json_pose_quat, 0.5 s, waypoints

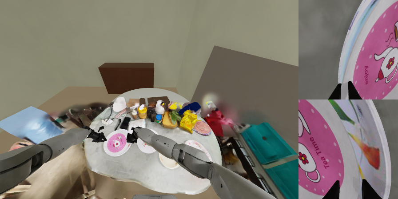R 514 263 46, 0 53 -85, 0 -85 -53, 24. L 520 491 48, 0 -55 -84, -1 -84 55, 7. Base. Camera 155 59 880, 77 1 -64, 1 -100 0
{"right": {"position": [0.514, 0.263, 0.046], "rotation": [0.278, -0.960, -0.002, -0.001], "gripper": 0.024}, "left": {"position": [0.520, 0.491, 0.048], "rotation": [0.286, 0.958, -0.002, 0.003], "gripper": 0.007}, "base": [0.000, 0.000, 0.000]}

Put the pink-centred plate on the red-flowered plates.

{"right": {"position": [0.512, 0.271, 0.034], "rotation": [0.277, -0.961, -0.001, 0.000], "gripper": 0.025}, "left": {"rotation": [0.287, 0.958, -0.002, 0.003], "gripper": 0.000}}
